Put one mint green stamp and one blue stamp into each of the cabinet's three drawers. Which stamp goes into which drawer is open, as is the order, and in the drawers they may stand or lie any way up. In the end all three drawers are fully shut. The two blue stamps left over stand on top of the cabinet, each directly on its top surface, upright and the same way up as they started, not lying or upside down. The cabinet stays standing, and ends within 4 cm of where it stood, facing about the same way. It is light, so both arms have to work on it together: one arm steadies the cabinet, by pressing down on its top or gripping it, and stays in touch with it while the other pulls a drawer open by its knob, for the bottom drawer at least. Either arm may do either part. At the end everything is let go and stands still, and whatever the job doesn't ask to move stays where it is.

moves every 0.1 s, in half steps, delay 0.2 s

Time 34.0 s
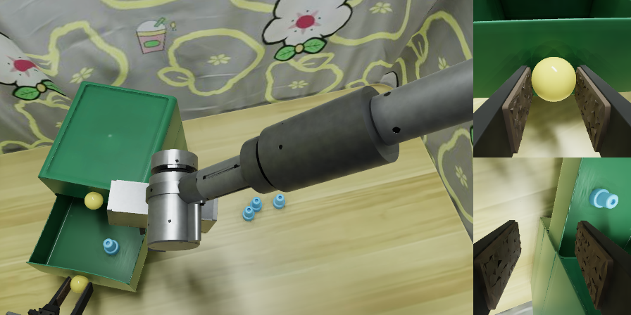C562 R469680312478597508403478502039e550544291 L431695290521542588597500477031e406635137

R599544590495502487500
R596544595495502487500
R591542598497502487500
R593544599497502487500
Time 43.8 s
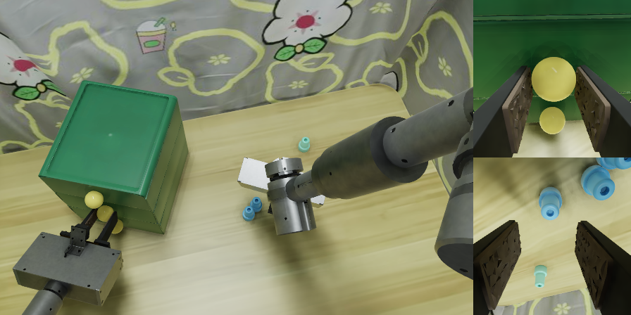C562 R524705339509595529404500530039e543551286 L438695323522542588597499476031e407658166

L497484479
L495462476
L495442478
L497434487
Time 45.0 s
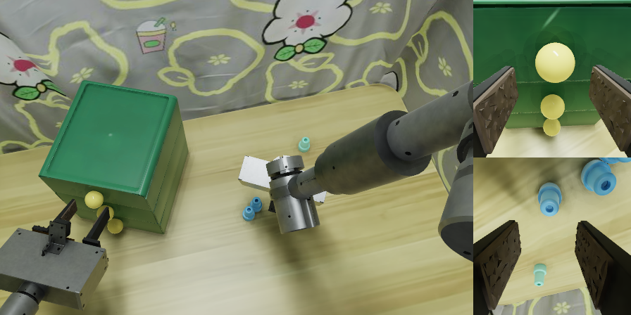C562 R524705341509595530404500529039e544551288 L437677319522542588597499477053e404656163

R503534497 L513492517
R501546494 L512494521500500502494
R500552498 L508500520500500502494
R502542498 L504502511500500500472
R502530498 L502500502500500500473
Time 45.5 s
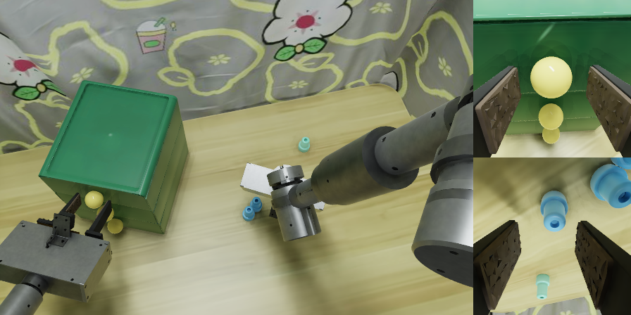C562 R525711340509595530405500531039e542556287 L438676322521542588597500476049e404657166

R500514500500500498470e505512513 L500500500500500500491
R500504500500500500470e507504514 L500498500500500500491
R500500500500500500487 L500500500500500500491
R500500500500500500493
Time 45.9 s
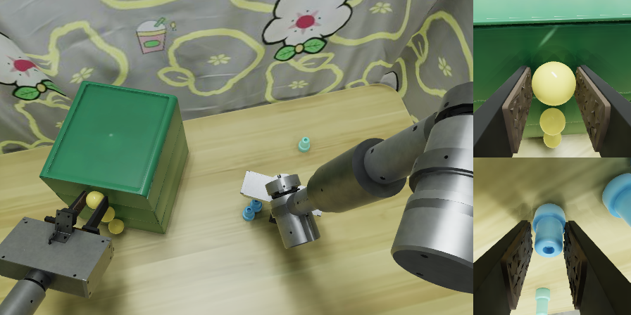C562 R525718340510595530405500530020e541562288 L439676323521542588597501476031e404658168

R498500500500500500493
R498500500500500500493
L498500491
L496500481
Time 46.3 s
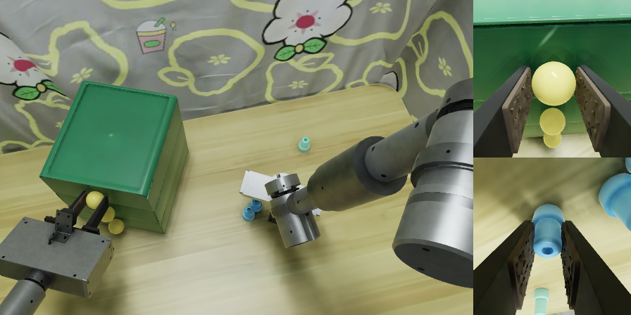C562 R525718340510595530405500530017e542562289 L439676323521542588597501476031e404658167

R500478500 L493502466
R500456500 L490502453
R499440504 L487502438
R500436502e523442505 L486502427
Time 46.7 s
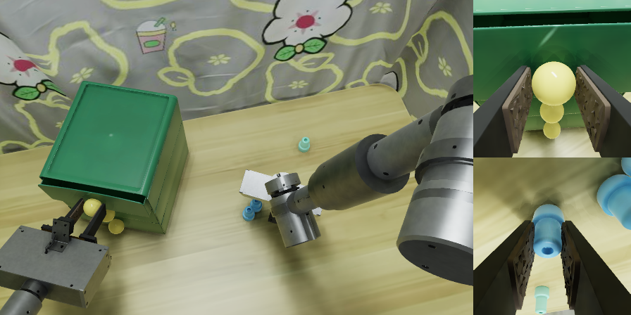C562 R525717339510595530405500531017e542561289 L438676320521542588597501476031e405656164

R498460502 L483502422
R498488502 L483504420
L484504427
L484504433
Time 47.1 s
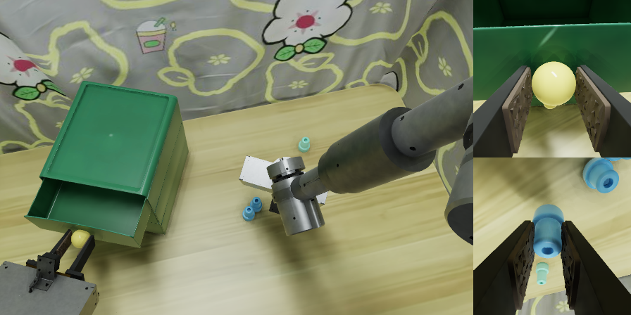C562 R525705341509595531405500531017e545551290 L435676303521542588597500476031e404644147

L489502450
L491504465
L496502483
L499502494
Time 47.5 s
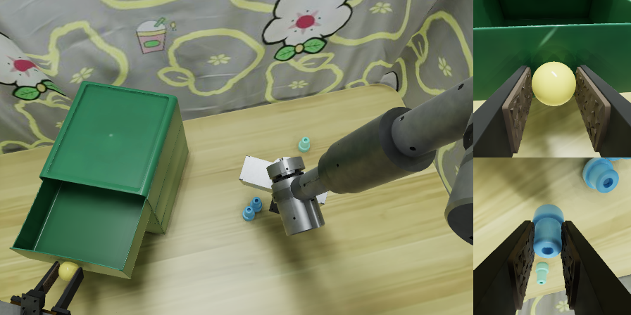C562 R525705341509595531405500531017e545551290 L432676292521542588597500476031e404632135

hold
hold
R487486503
R472470504
R447446509500486500490
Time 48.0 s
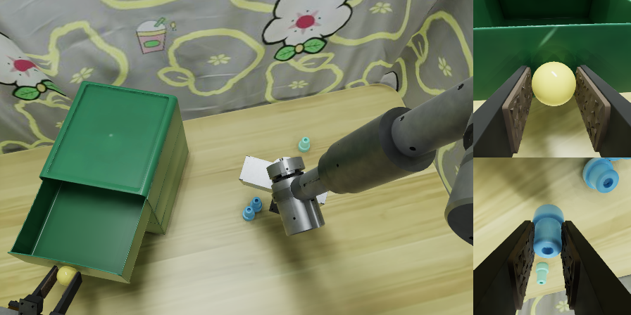C562 R525705341509595531405500531017e545551290 L432676290521542588597500476031e404630134

R423422514500472500490
R406404516500458502490
R402396517500448502490
R406398518500444502490
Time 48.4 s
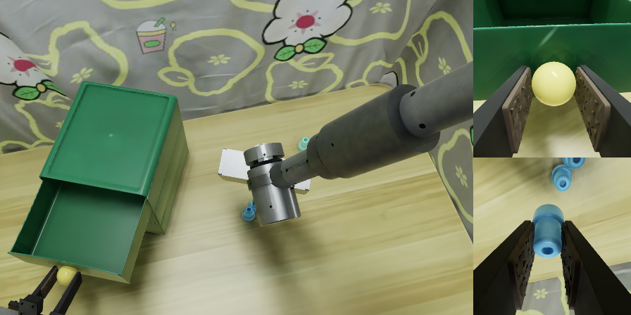C562 R513693341506595531401501516017e550544292 L432676290521542588597500476031e404630134

R415404516500442502490
R419410515500444500490e536474522
R419416515500446500490e528486523
R409422514500452502490
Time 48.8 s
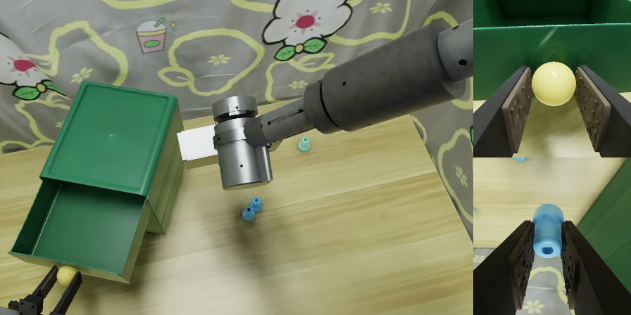C562 R493673344493595530404501472017e558537298 L432676290521542588597500476031e404630134

R400426517500456502490
R396444516500464502490
R398460516500472502490
R424492510498486500490
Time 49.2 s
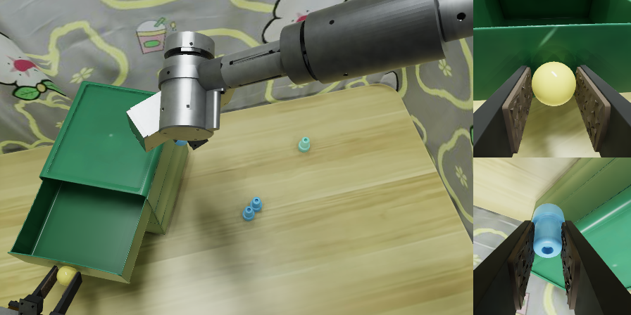C562 R473656348482595525420501440017e561539302 L432676290521542588597500476031e404630134

R448518505
R473536500
R488542497
R498532500
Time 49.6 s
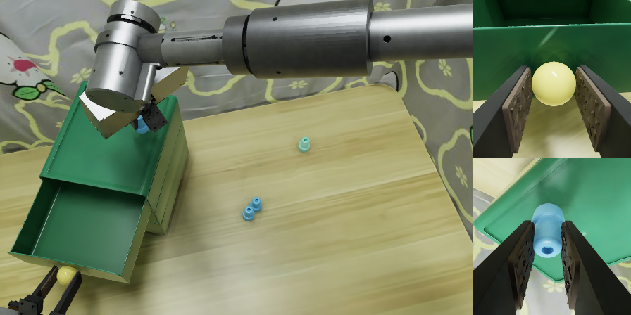C562 R458655351479595523426500433017e554551302 L432676290521542588597500476031e404630134

R500522500
R500512500
hold
hold
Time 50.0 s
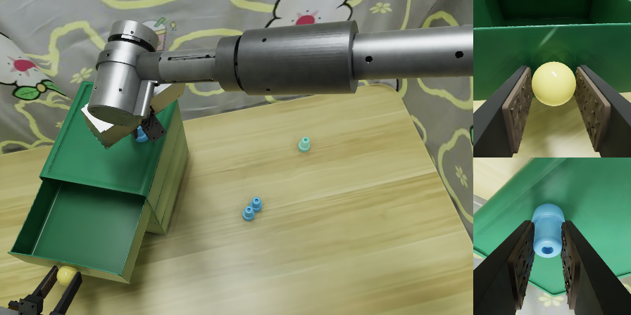C562 R457660350480595522426500432017e552556302 L432676290521542588597500476031e404630134

hold
R500500500500500500514
R500500500500500500514
R500500500500500500508
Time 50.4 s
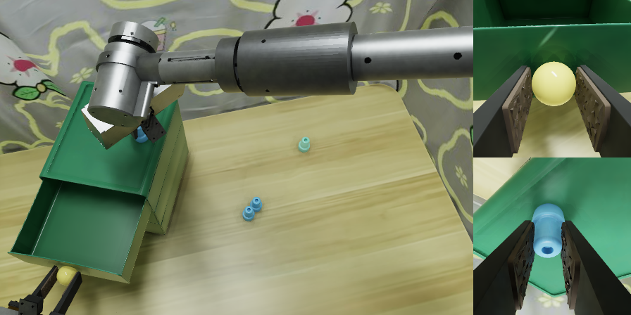C562 R457661350480595523426500432020e552556302 L432676290521542588597500476031e404630134

hold
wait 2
R502480498
R505460495
R512450494
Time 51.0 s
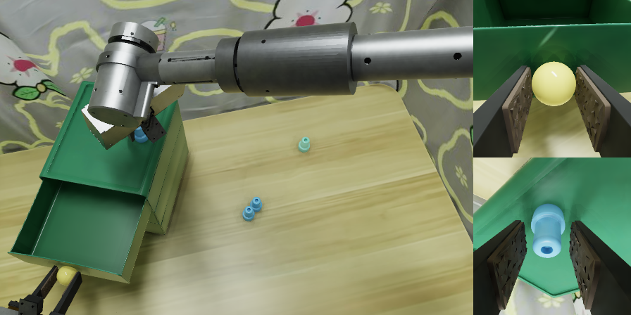C562 R457661350480595523426500432031e553555302 L432676290521542588597500476031e404630134

R518448494
R540478488500512500509
R560510487500526500509
R575540486498540500500
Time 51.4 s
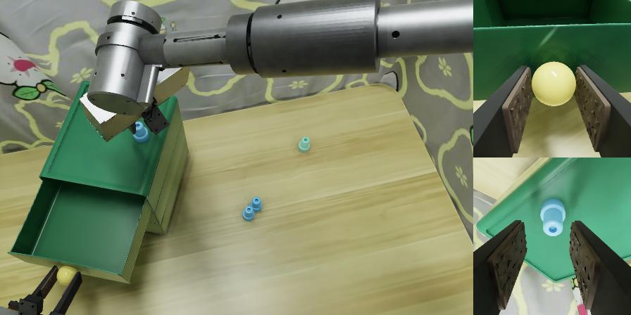C562 R460652349480595523427501432031e555548302 L432676290521542588597500476031e404630134

R581560485498548500500
R579568485498554500500
R572568488498560500500e473496463
R565572486496564499500e463514463
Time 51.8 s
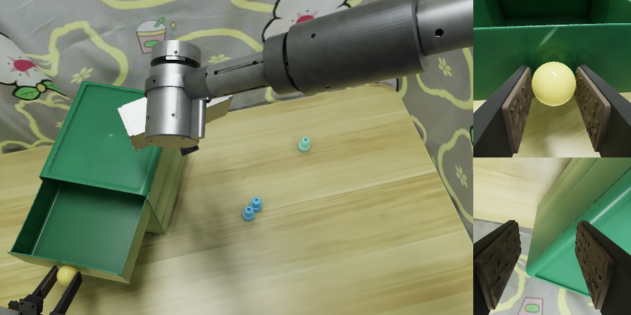C562 R477661346488595527408499462039e558540299 L432676290521542588597500476031e404630134

R560572487496566499500
R558574486496568499500
R558578486497568497500
R565588486497568497500
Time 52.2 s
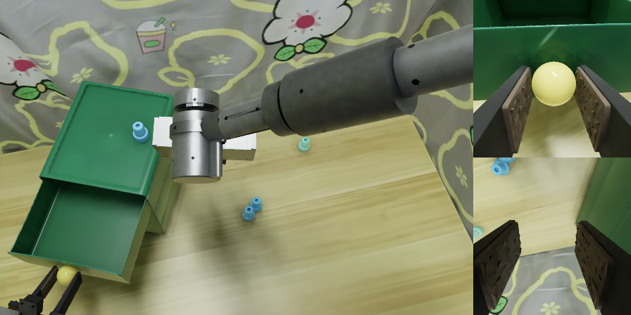C562 R490676343501596527401498510039e552543293 L432676290521542588597500476031e404630134

R573598484496566499500
R569592483496548499500
R563582485496530499500
R545560490498514500500
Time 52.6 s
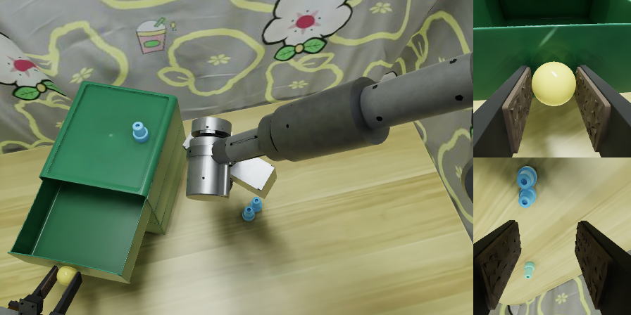C562 R502692341513597522415499553039e547552293 L432676290521542588597500476031e404630134

R530542492e492518498
R513518497
R504504499
hold
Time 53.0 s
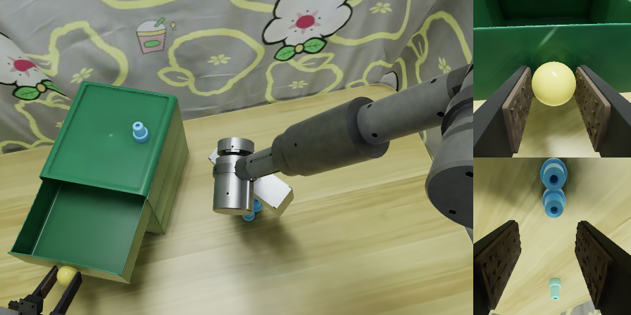C562 R513705338516597519423500564039e546558295 L432676290521542588597500476031e404630134

hold
R496516499
R492532498
R497546497
R498552498
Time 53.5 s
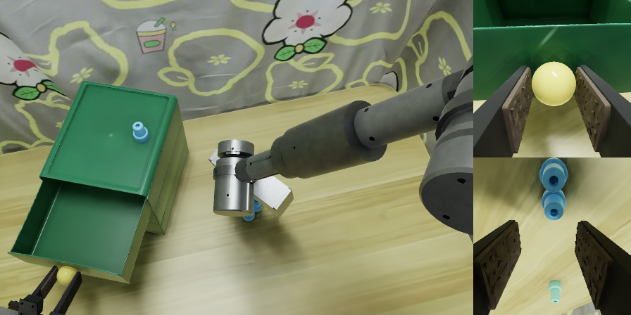C562 R512708338516597519423500564039e546560295 L432676290521542588597500476031e404630134

R501542496
R500530498
R500514500500502500470
R500504500500502500470
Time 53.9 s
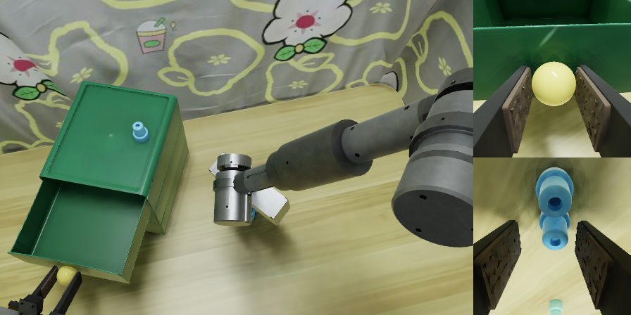C562 R512716337516597518423501564039e545568296 L432676290521542588597500476031e404630134

R500500500500500500487
R500500500500500500493
R500500500500500500493
R500500500500500500493
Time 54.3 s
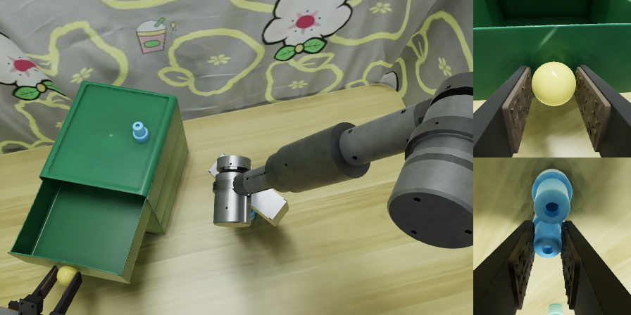C562 R512718338516597518424500565017e544569296 L432676290521542588597500476031e404630134

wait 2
R500478500
R500456500
R500442502
R500436502e514444503
R498460502e511466505
R499488504
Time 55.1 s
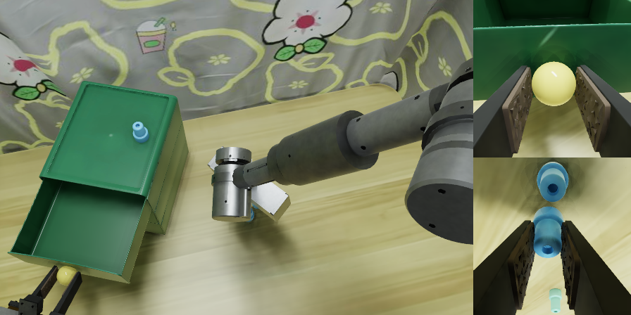C562 R512711337516597519424500564017e545563295 L432676290521542588597500476031e404630134

hold
hold
hold
hold
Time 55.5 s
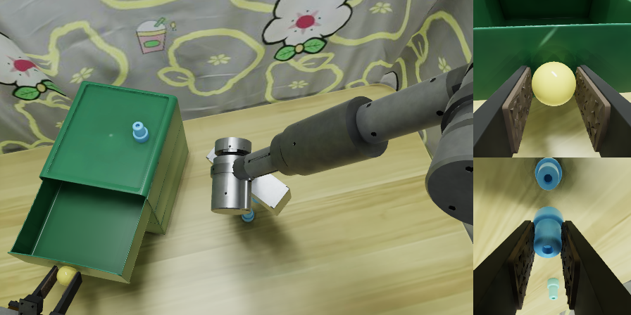C562 R511705338516597519423500564017e547558295 L432676290521542588597500476031e404630134

R490486498
R478472497
R458444497500482500490
R440422495502464500490
R431410495502450500490
R430408494500438500490
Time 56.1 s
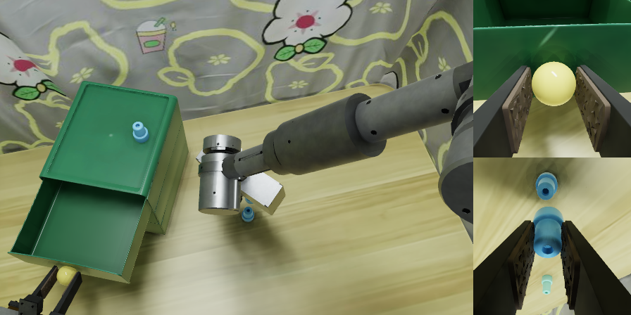C562 R506698336515597520418501557017e547555294 L432676290521542588597500476031e404630134

R437412496500436502490
R444418494500436502490
R448422494502436500490
R448426494502436500490
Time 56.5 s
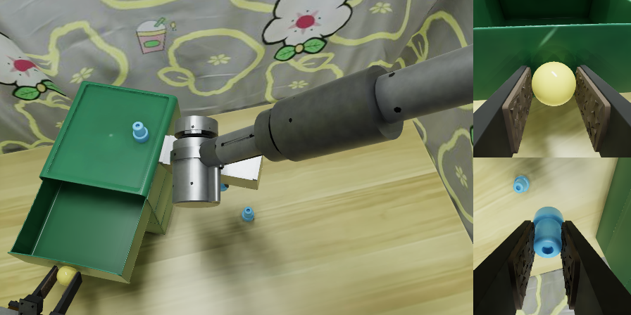C562 R492680335504597524401501515017e550544292 L432676290521542588597500476031e404630134

R442428495500438502490
R437430496500440502490
R425436497500444500490e504502509
R412440499500446500490e491520504
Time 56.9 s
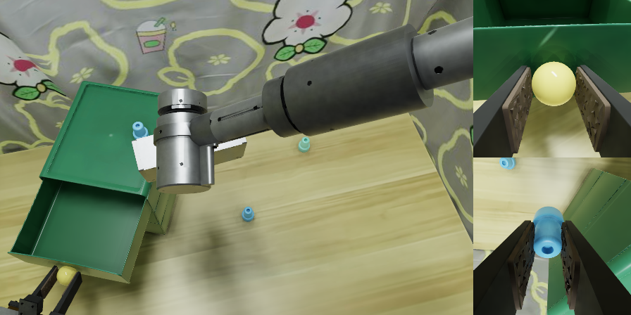C562 R481665333493597523406501466017e555538294 L432676290521542588597500476031e404630134

R410456498500460502490
R414474499498472500490
R435504498498484500490
R458526497
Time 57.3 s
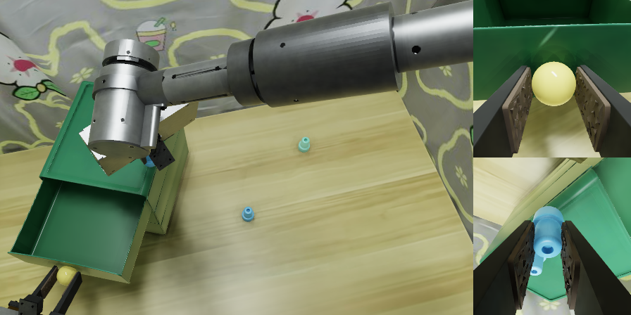C562 R462653334485597519423501436017e554542295 L432676290521542588597500476031e404630134

R480536498
R492536498
R498528500
R500520500
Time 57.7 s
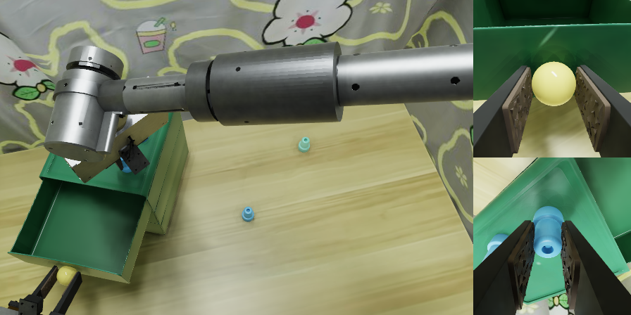C562 R454658333484597518426500432017e548552294 L432676290521542588597500476031e404630134

R500510502
hold
hold
hold
